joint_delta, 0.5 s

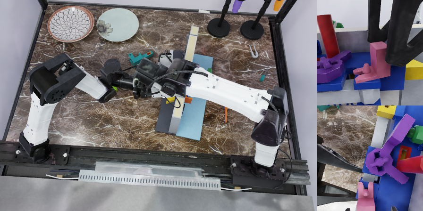R joints 71 111 106 -71 26 57, 228 -44 188, 47 2 -88, 10 -99 4, 35. L joints -43 127 54 75 57 1, 248 -23 122, -17 -98 2, -98 17 -3, 34. Camera -156 -26 926, 39 1 -92, 6 -100 2

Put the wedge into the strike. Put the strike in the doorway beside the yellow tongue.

R516496557444501524501 L542482458506543503501
